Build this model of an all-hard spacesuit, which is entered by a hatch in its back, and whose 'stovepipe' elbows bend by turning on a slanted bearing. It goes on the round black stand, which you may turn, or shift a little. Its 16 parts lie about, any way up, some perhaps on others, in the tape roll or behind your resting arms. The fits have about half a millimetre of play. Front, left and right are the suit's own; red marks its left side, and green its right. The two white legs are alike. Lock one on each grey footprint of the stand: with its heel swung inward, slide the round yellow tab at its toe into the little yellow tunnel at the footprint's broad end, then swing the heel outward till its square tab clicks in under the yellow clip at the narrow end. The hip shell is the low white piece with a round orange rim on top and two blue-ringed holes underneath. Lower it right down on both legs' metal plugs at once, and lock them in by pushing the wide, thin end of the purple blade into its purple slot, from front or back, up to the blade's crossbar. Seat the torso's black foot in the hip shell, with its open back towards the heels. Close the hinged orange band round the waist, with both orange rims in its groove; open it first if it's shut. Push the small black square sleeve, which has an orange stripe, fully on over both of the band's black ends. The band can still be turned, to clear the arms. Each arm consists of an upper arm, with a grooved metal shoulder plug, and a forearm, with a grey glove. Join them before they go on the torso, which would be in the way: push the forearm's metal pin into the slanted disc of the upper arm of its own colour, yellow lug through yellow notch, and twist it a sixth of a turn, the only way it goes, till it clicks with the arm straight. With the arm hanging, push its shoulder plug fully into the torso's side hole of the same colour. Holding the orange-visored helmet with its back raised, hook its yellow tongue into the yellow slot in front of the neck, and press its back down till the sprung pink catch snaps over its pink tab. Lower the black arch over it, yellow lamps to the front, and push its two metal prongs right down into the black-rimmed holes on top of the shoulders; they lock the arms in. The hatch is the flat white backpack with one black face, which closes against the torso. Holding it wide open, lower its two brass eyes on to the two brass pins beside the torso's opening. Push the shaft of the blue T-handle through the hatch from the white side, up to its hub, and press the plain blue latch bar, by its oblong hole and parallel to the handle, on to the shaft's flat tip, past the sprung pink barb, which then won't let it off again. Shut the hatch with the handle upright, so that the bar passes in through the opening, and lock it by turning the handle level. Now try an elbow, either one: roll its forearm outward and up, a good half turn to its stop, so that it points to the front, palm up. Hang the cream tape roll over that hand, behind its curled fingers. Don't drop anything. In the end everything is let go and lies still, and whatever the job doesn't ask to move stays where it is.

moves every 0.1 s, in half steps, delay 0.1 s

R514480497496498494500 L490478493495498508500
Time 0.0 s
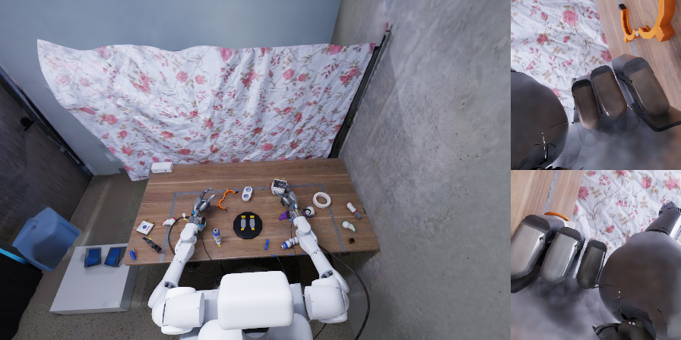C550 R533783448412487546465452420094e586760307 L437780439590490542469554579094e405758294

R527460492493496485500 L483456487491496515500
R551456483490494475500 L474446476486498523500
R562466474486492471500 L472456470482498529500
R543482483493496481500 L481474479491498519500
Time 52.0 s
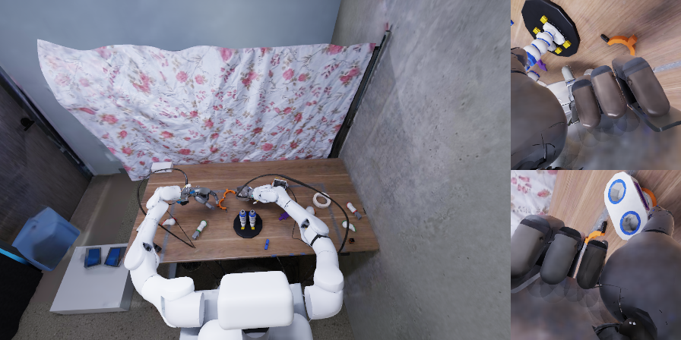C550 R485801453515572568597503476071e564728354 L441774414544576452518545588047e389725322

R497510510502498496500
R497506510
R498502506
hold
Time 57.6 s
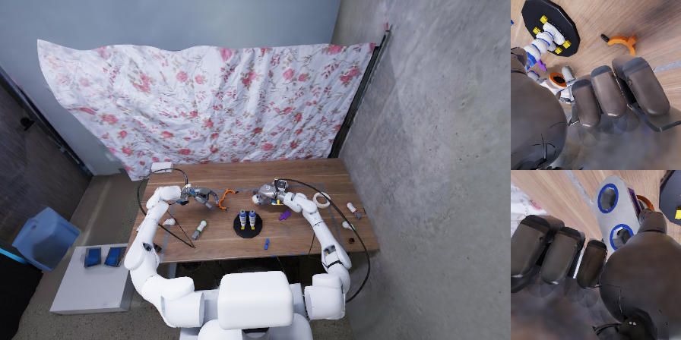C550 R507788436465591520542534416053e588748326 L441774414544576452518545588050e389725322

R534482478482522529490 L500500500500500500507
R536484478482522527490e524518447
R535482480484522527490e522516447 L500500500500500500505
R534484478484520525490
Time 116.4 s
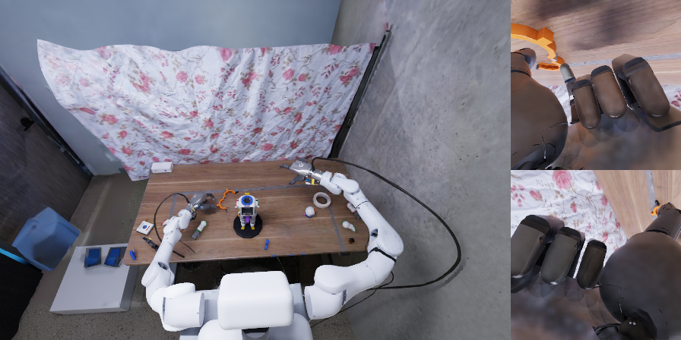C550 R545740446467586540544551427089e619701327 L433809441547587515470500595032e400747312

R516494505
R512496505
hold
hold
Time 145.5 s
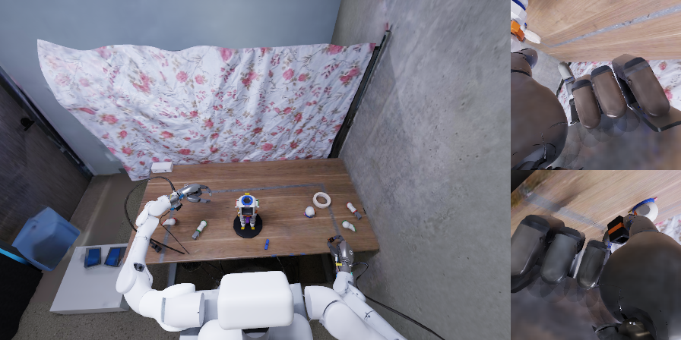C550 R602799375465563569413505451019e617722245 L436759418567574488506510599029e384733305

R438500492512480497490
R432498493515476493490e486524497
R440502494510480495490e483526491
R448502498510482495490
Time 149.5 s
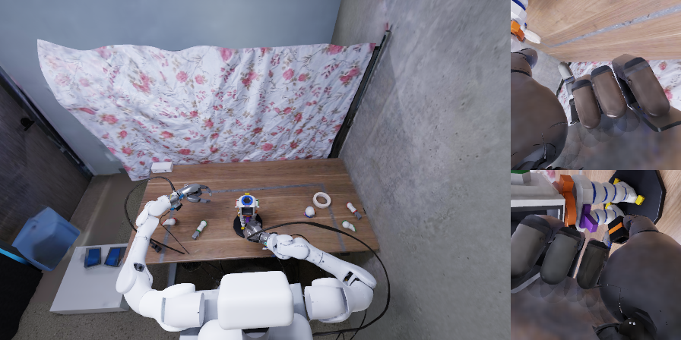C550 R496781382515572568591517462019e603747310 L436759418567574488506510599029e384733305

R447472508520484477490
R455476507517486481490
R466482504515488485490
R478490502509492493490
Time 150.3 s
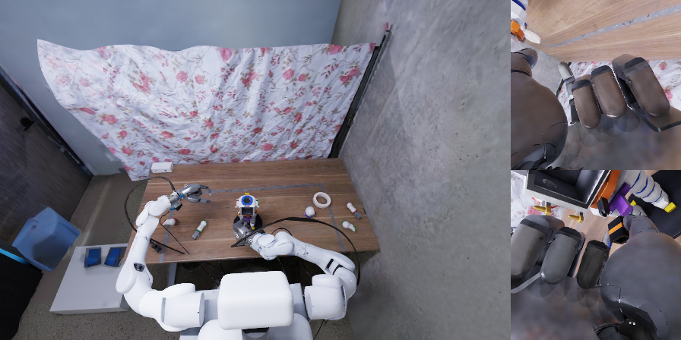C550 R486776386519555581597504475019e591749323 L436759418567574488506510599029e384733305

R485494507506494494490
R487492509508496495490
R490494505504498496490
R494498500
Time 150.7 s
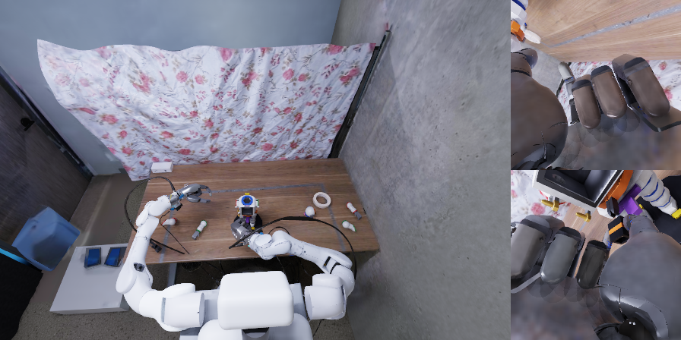C550 R484774387519550584597501478019e589749325 L436759418567574488506510599029e384733305

hold
hold
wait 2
R498500504502500502490
R497498508
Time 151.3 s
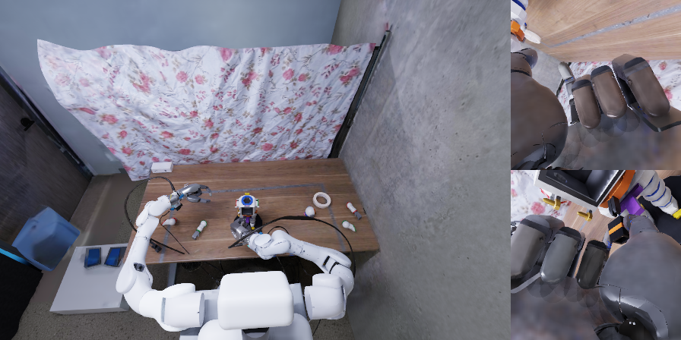C550 R484774388518550585597502478019e588749326 L436759418567574488506510599029e384733305

R501502510
R503502512
R505500514
R505500512
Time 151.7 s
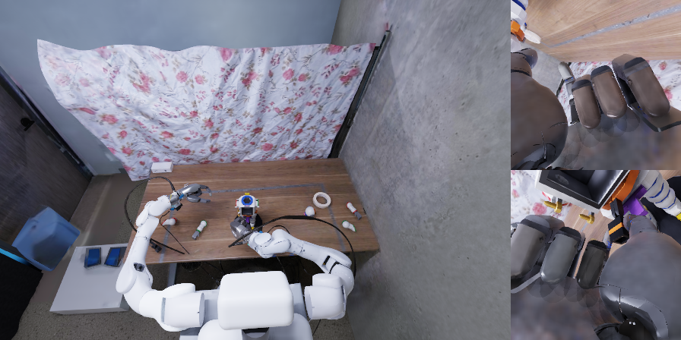C550 R484774390518550585598502478019e588749326 L436759418567574488506510599029e384733305

R505500510
R503498510
R503498510
R503498510
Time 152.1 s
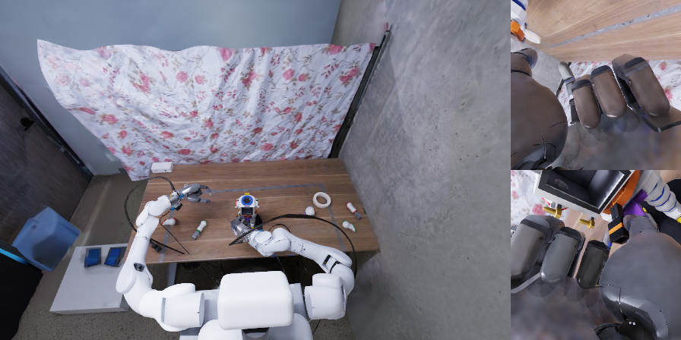C550 R484774391518550585597502478019e589748327 L436759418567574488506510599029e384733305

R505500512
R505500516
R505500514
R507500515
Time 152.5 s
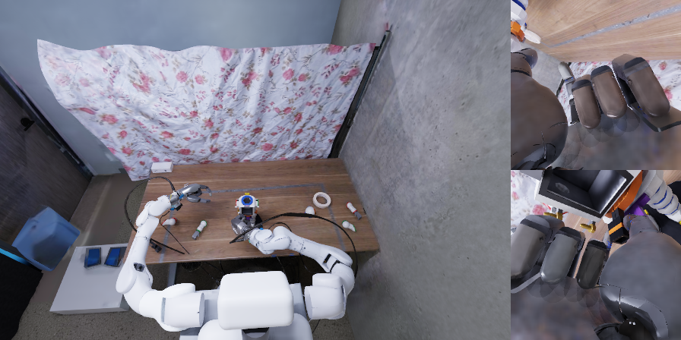C550 R485774394518550585598502478019e589747327 L436759418567574488506510599029e384733305

R505500514
R505500512
R505500512
R507500517
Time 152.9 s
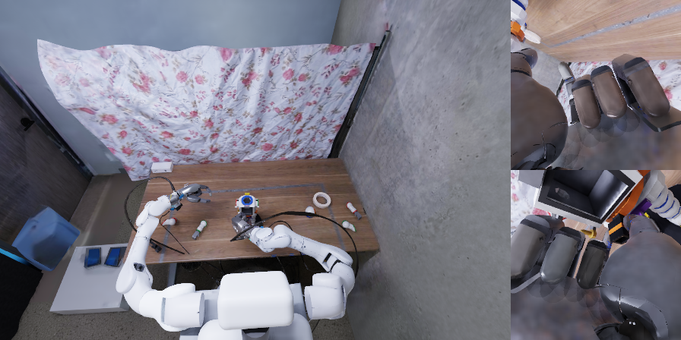C550 R485774395518550585598502478019e589747328 L436759418567574488506510599029e384733305

R507500515
R505500508
R504500504
R504500504
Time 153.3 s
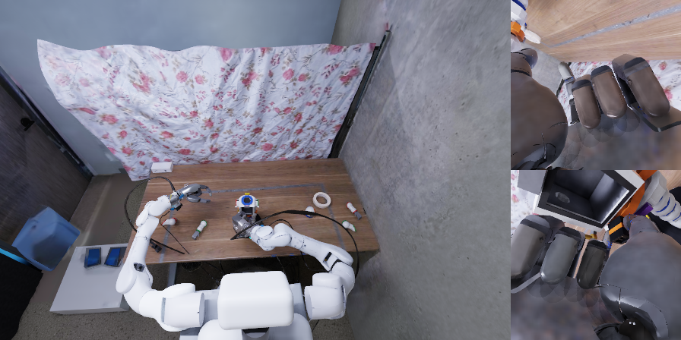C550 R486774397518550585597502478019e590746328 L436759418567574488506510599029e384733305

R504500504
R504500502
hold
R500500500
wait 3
R500500500500500500514
R500500500500500500507
R500496500500500500520
R498490496500498500515
R496490496500498502507
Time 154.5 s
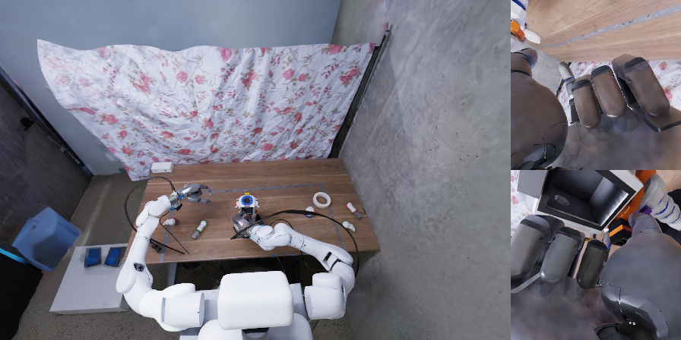C550 R486774397519550585597501478035e590746329 L436759418567574488506510599029e384733305

R496494498
R496498498
R496498496
R496498496
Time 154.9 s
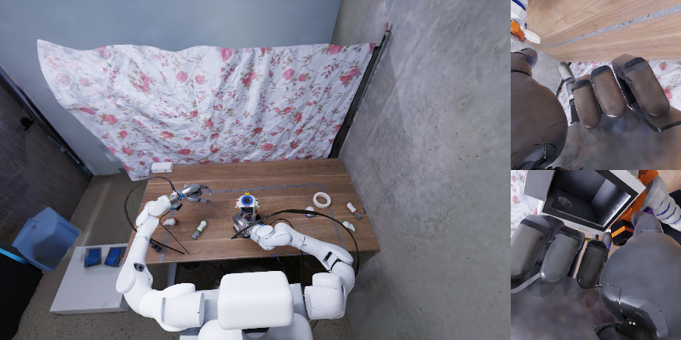C550 R486773397518550585597502478036e590746329 L436759418567574488506510599029e384733305

R496498496
R498500496
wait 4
R502496472498502500500
R504494444494504502500
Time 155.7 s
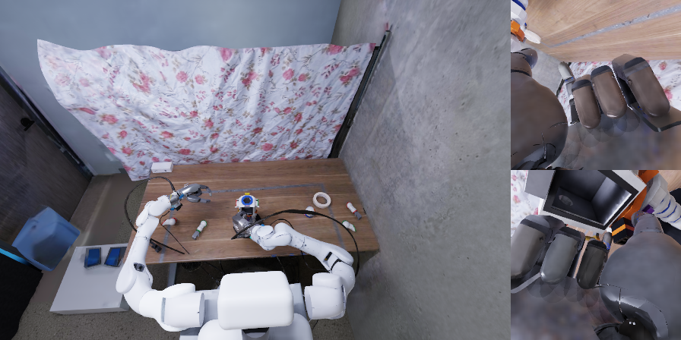C550 R487773395519550584597502477036e591746328 L436759418567574488506510599029e384733305

R520484443487508507500
R543472459485514509500
R553468482489514507500
R557470494487514507500
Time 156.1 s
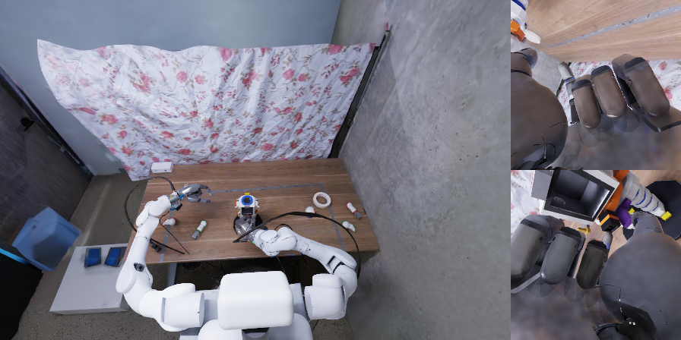C550 R493769385521560577595504470036e594746325 L436759418567574488506510599029e384733305

R566472502485518507500
R569468511489520507500
R571470513489520507500
R575474515489522507500e559446482
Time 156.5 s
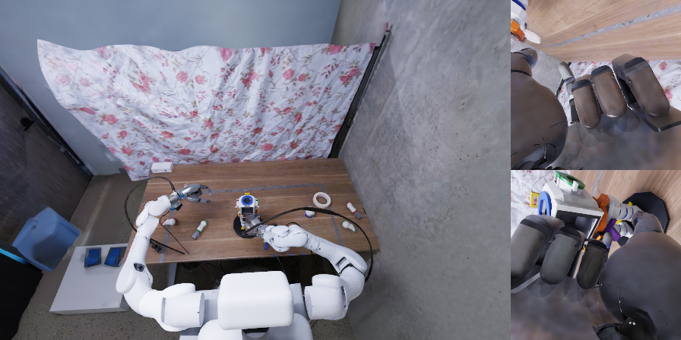C550 R505764384526570567591506459036e603740322 L436759418567574488506510599029e384733305

R577476519489522507500e561438480
R577480519492520505500
R579482521492522505500
R577486517492522505500
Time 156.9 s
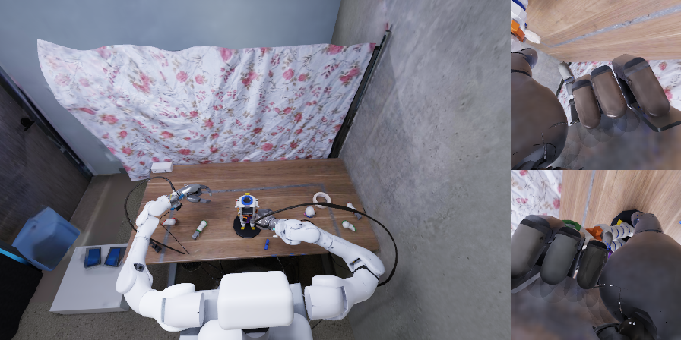C550 R519760387530577556584507446036e614729316 L436759418567574488506510599029e384733305

R579490519492522503500
R581494520492522503500e539448457
R581494520492522503500e531458456
R583500520494524504500
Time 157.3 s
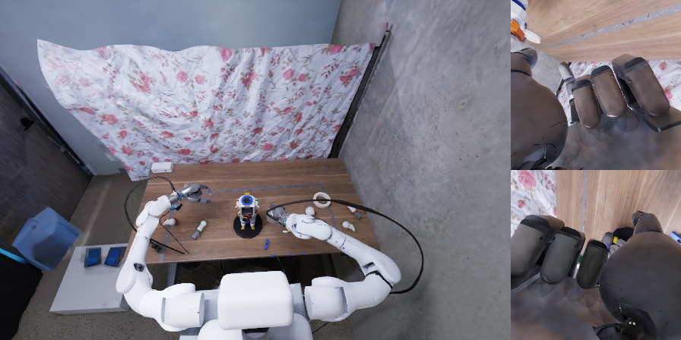C550 R534759390535582546575505434036e621722309 L436759418567574488506510599029e384733305

R579504519494524504500
R579508513492522503500e505516458
R577508513494522504505e499532460
R575510513494524506505
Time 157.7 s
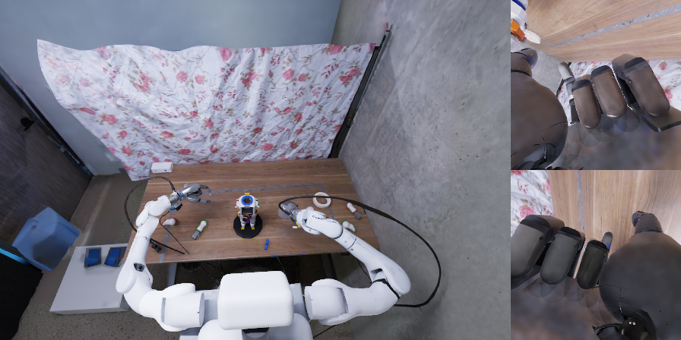C550 R549759393539584537564504423038e623721301 L436759418567574488506510599029e384733305

R575510513494524506500
R575512513496522504500
R575514511496522504500
R574516509496522504500
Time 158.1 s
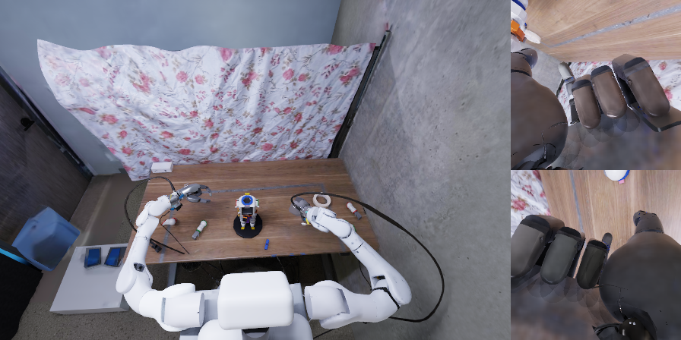C550 R563761395542586528551504414039e623724295 L436759418567574488506510599029e384733305

R573518511496522502500
R574520509496522502500e504498474
R574520509498524502500e506494474
R576522509498524500505
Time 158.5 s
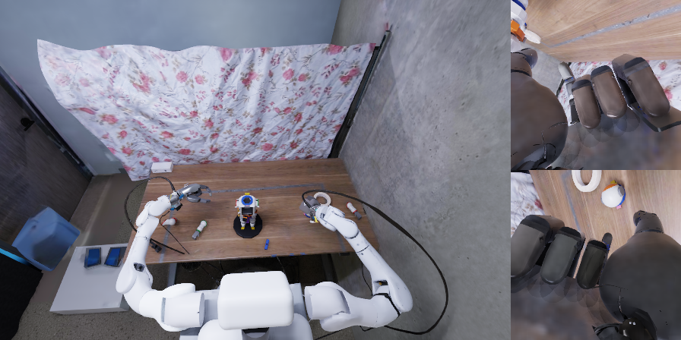C550 R578764398544587520537503407039e623726290 L436759418567574488506510599029e384733305

R574526507498522500505
R572526507498522502500
R570528505498522502500
R570528507500524500500
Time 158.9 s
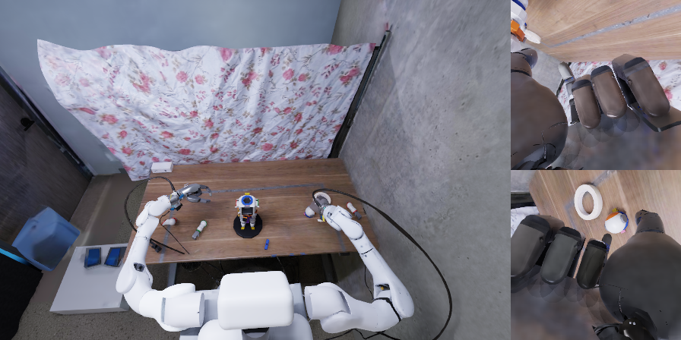C550 R592768400547587513522502403043e623727286 L436759418567574488506510599029e384733305

R568530505500524500500e501498484
R566534504500522500500e503496484
R570536503500522498500
R566538502500522500500
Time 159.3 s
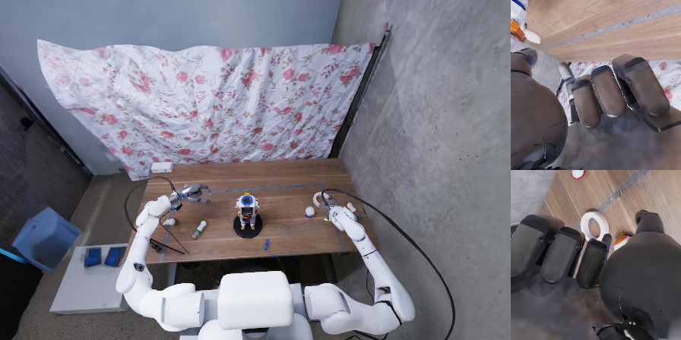C550 R606774401549587506506504400043e622728284 L436759418567574488506510599029e384733305

R562542502500522500500
R564542502500522498500
R560544502502522498500
R560544502502522498500
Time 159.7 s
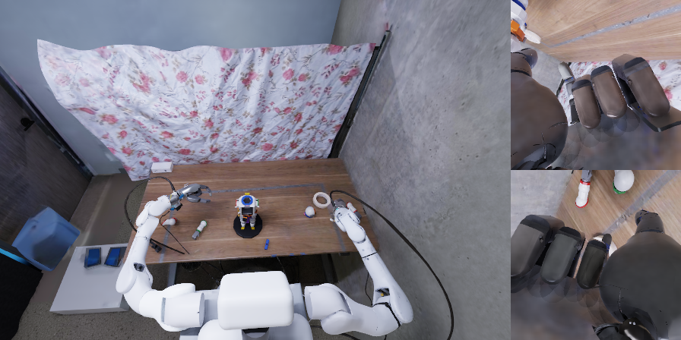C550 R619781402551586500491506401043e621731283 L436759418567574488506510599029e384733305

R558546502502520498500
R558546504502520498500
R554550502502520498500
R552550502502518498500
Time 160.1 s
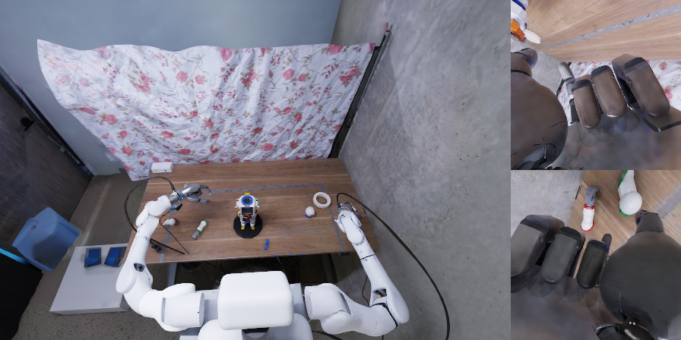C550 R631789403553585495477509403043e619734283 L436759418567574488506510599029e384733305

R544546501502516498500
R532534500502512498500
R520530501500508500500
R518528501e500502506
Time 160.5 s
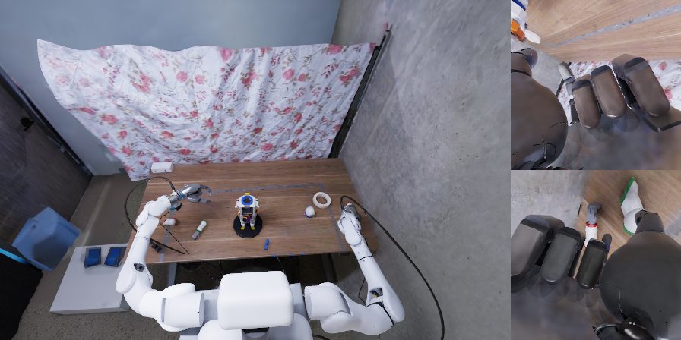C550 R638796403554584491469510405043e618737284 L436759418567574488506510599029e384733305

R518524501500504500500
R516520499500504498500
R512516499
R508516499500502500500
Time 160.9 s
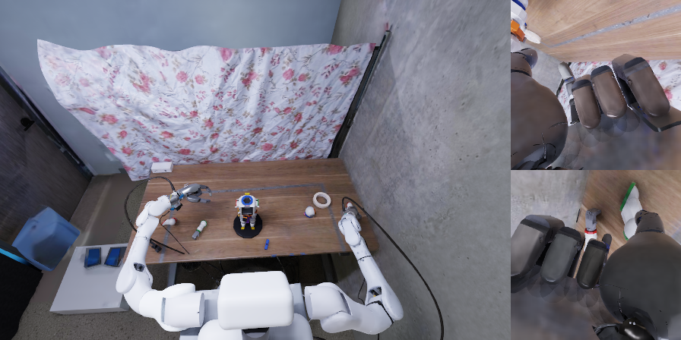C550 R641800403554584491467511406043e617737284 L436759418567574488506510599029e384733305

R510514501502504500500
R510514501
R508516499
R506510498
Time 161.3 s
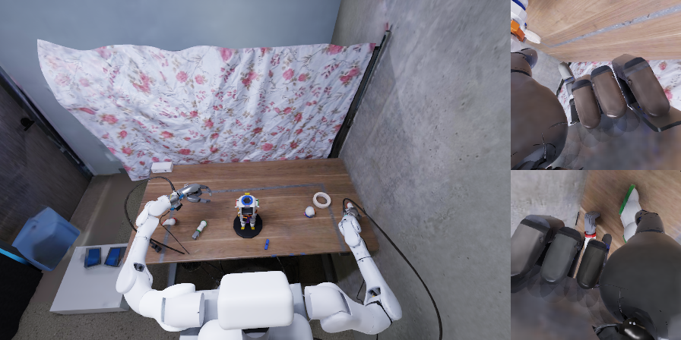C550 R643803403554584491466512407043e617738285 L436759418567574488506510599029e384733305

R502506500
hold
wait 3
R506516498
R510528497498502500500
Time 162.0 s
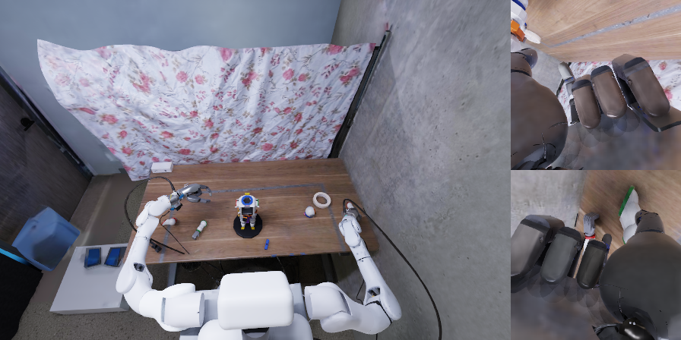C550 R643804404554584491466512407043e616739285 L436759418567574488506510599029e384733305

R510532495
R506526498
R506520498
R506518498
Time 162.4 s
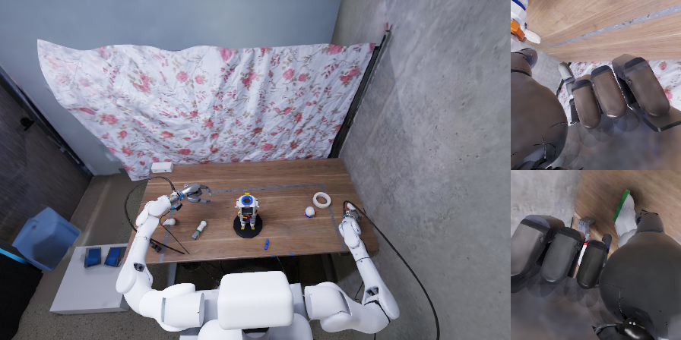C550 R645810403554584489465511407043e616740285 L436759418567574488506510599029e384733305

R506514498
R506512498
R504512498
R502510500500500500487
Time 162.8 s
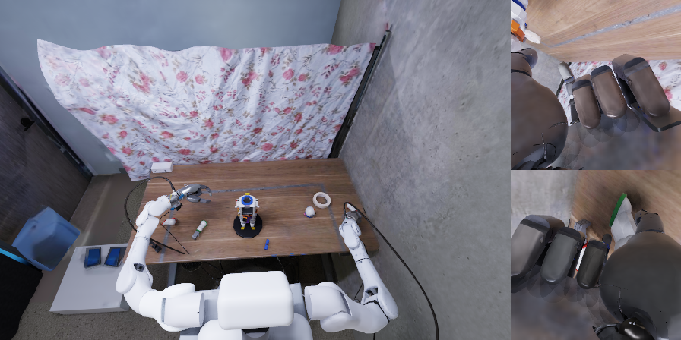C550 R646812403554584489465511407043e615741286 L436759418567574488506510599029e384733305

R498508502500500500487
R498504502500500500485
R498504502500500500491
R500502502500500500474
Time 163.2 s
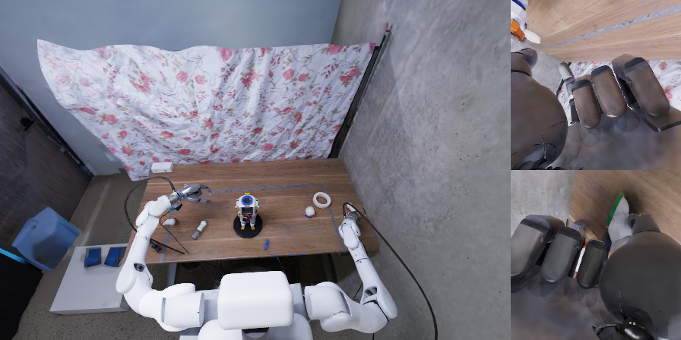C550 R646813403554584490465511407028e615741286 L436759418567574488506510599029e384733305

R500502500500500500474
R500502498500500500474
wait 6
L494506498497488510500
L488512495495476518500
